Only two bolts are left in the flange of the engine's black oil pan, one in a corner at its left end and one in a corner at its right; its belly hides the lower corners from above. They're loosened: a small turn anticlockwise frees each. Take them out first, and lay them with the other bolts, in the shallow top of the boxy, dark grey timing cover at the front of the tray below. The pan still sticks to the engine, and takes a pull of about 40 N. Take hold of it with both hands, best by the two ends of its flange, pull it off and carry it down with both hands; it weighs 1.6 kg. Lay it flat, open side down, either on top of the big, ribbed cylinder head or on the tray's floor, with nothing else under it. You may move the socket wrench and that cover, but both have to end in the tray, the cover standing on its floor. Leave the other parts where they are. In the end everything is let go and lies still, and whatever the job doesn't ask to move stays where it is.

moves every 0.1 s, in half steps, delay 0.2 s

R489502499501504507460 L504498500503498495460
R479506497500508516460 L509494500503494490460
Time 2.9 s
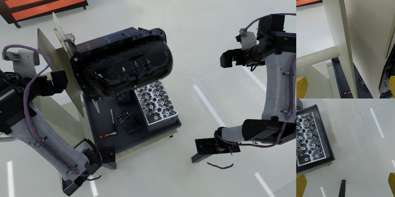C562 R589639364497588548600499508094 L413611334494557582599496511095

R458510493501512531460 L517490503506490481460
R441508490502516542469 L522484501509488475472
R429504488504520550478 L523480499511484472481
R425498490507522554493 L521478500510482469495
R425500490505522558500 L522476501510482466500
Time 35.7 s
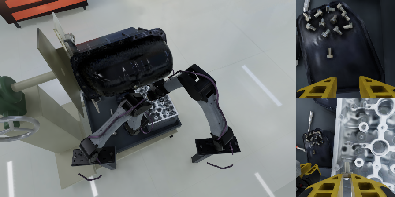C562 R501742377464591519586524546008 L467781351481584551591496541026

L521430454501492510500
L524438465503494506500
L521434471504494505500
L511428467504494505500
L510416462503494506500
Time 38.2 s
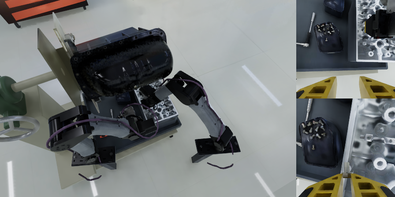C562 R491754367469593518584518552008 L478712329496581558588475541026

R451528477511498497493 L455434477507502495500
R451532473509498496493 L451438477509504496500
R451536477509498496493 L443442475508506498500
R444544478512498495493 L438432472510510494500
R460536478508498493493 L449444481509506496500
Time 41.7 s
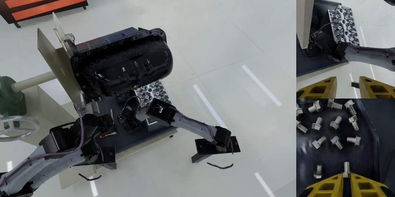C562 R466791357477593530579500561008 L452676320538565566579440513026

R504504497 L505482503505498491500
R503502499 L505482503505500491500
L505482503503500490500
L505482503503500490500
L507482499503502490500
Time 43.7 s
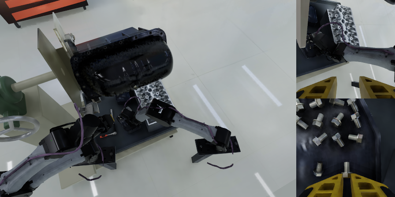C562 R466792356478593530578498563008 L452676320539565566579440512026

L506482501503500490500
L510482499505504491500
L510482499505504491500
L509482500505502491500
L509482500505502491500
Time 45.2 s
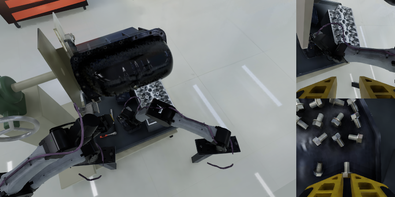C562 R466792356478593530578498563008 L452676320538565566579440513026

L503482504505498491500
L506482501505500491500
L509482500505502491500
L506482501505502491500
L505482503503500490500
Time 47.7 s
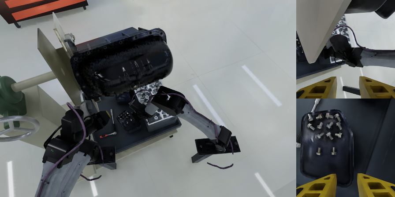C562 R476771360464589529576510565024 L450674323545557569572431511026

R481392526508486534500 L515464502517514491500
R481386533511488538500 L519458499518518492500
R487380532512486541500 L519454499520520493500
R501374528510484540500 L511448504522516494500
R487386527512486536500 L516450500521516496500
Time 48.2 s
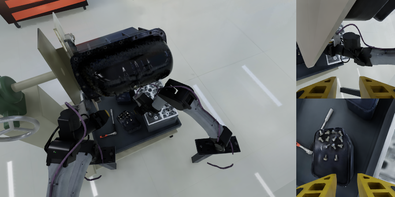C562 R480758363452583529572519566024 L448672324546553571569429509026

R485380531514486537500 L520448497522522498500
R491378525514486540500 L520446497523522499500
R504374521514484540500 L511440501527518501500
R496388520515486536500 L516448500525518500500
R497382526516486537500 L515450497526520503500
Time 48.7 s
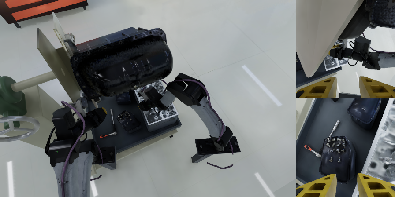C562 R486746366441576528568528568024 L447668326546548574569428504026

R500378521515484538500 L514452499528518504500
R511372517517484539500 L508448502529516505500
R500386516517486535500 L513454498527516506500
R504384518519486536500 L510454499526514507500
R508382514519484536500 L507456499527512508500
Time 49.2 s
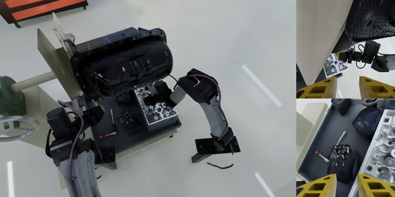C562 R493733370430566529562535570024 L445663328546542578571430496026

R517374510518484538500 L502454501528508511500
R509386512518486533500 L504458500525508509500
R509384512520486534500 L507458499524510511500
R515384506520484534500 L502458501525506512500
R524378502519484536500 L494456506527502513500
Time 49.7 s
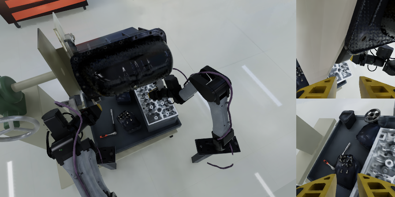C562 R499720374422554531557541572024 L442661329542538582575434492026

R518390505519486531500 L500458504524504511500
R518386505521486532500 L500458504524504514500
R522386498521484532500 L497458505526502515500
R531380494520484534500 L492456507527498517500
R522390498519486531500 L497460505525502516500
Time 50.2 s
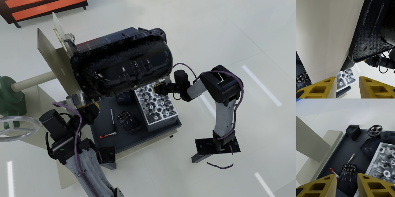C562 R506707376415542532549544575024 L439659330537535586578438492026

R521388496520486530500 L497460505525502516500
R524388490518484529500 L492460507525500516500
R535382487519484531500 L492458507527500517500
R525396491519486527500 L499464506523504515500
R527396488518486526500 L504460505523506515500
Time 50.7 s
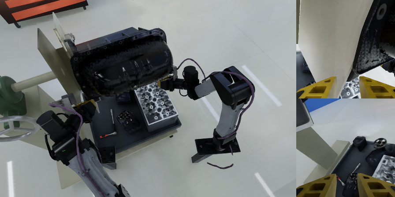C562 R512696377410530531542546578024 L435655331529530591582444492026

R528394483519484524500 L504456505525506516500
R536384481520484525500 L503452504527502517500
R529398484520486522500 L503458502524504514500
R527400481519484520500 L503458502524502514500
R525400475519484520500 L501456503524502514500
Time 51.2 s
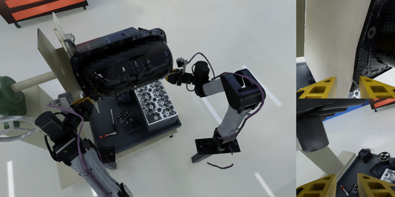C562 R521680379406514532535546582024 L432650333524523594587452489026

R532386475521484521500 L503452502525502516500
R526398478520486518500 L504456500522502514500
R518396476521486516500 L504458500522500514500
R513392473521484516500 L503460499523498515500
R512382475523484515500 L503460499523498515500
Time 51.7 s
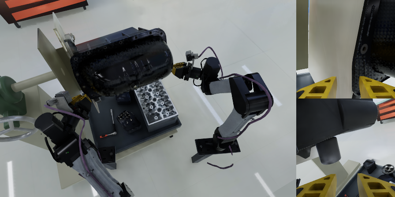C562 R527667379405503530528545585024 L431645333521516597590459487026

R513386477524486514500 L500462500522498514500
R504398477523488513500 L500464500520498513500
R495414476519488511500 L501466498518500512500
R490424476517488510500 L505468496517500510500
R491428479518490508500 L506470497517502510500
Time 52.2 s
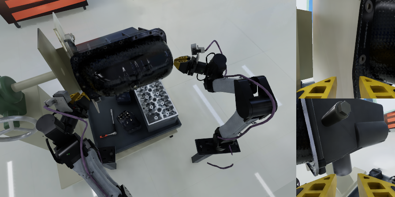C562 R529654377403494525520543588024 L430642334517510598593466487026

R490432476518490508500 L507472495516502509500
R490440476518490505500 L507476495514502508500
R489442475518492505500 L509476496512502507500
R488444477518492505500 L509476496512502507500
R488442477518492505500 L507478495512502507500
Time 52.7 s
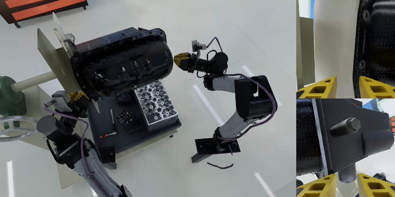C562 R528649377403491523517542589024 L429640334515506599594468487026

R489440478518492505500 L507478495512502507500
R493446480518494505500 L508480493510502506500
R495452481516494504500 L510480494510502506500
R496456479516496504500 L510480494510504506500
R495458481516496504500 L510480494509504505500
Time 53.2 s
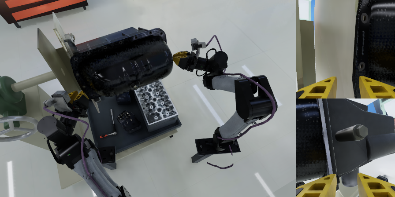C562 R527646377403489520514541590024 L429639334515504599595470487026

R496460482514496503500 L510482494509504505500
R496460482514496503500 L512482495509506505500
R498460483514496503500 L512482495509506505500
R498460483514496503500 L512482495509506505500
R498460483515496502500 L515484494507506504500
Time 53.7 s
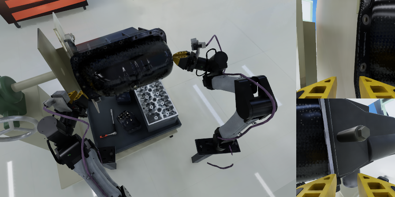C562 R526646376403488520514541590024 L428639334513504599595470488026

R498462483515496502500 L515484494507506504500
R498462483515496502500 L515486494507506504500
R498462483514496503500 L512486495507506504500
R498462483514496503500 L512486495507504504500
R498462483515496502500 L512488495505506503500
R497462485515496502500 L509488496505504503500
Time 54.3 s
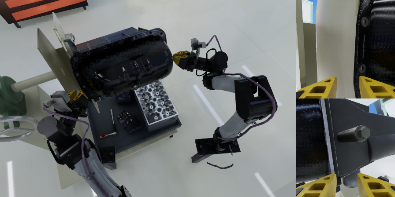C562 R527645376403488520513541590024 L428638334513503599595471488026

R497462485515496502500 L509488496505504503500
R497462485514496503500 L509488496505504503500
R498464483514496503500 L509488496505504503500
R498464483514496503500 L509488496505504503500
R497466485513496501500 L509488496505504503500
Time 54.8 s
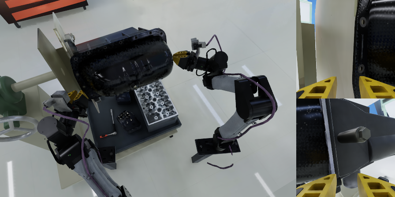C562 R527645376403488520513540591024 L429638334514503599595471487026

R497466485512496502500 L509488496505504503500
R497466485512496502500 L509490496505504503500
R497466485512498502500 L509492496
R497466485513498501500 L505494498
R497466485513496501500
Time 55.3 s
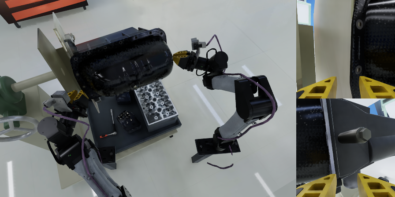C562 R527645376403488520513540591024 L429637333515501599595472486026

R497466485512496502500
R497466485515496502500
R497466485515496502500
R497466485515496502500
R497466485515496502500
